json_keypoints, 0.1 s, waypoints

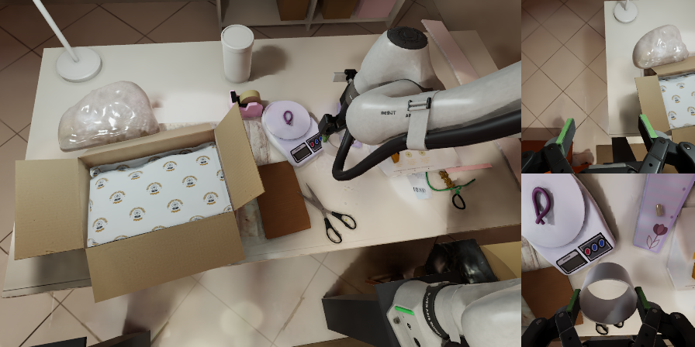R 466 -347 124, 0 2 -100, -4 -100 -2, 79. L 352 541 412, 49 1 -87, 1 -100 0, 91. Camera 109 -14 809, 37 -13 -92, -16 -98 8
{"right": {"points": [466.1, -349.2, 244.0, 467.8, -297.0, 125.0, 464.3, -396.3, 123.0]}, "left": {"points": [294.0, 540.6, 516.6, 352.8, 486.2, 411.6, 351.9, 596.8, 412.0]}}

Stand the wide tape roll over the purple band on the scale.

{"right": {"points": [493.7, -327.0, 238.5, 492.6, -296.9, 118.5, 494.0, -356.6, 118.4]}, "left": {"points": [294.0, 540.6, 516.6, 352.8, 486.1, 411.6, 351.9, 596.8, 412.0]}}
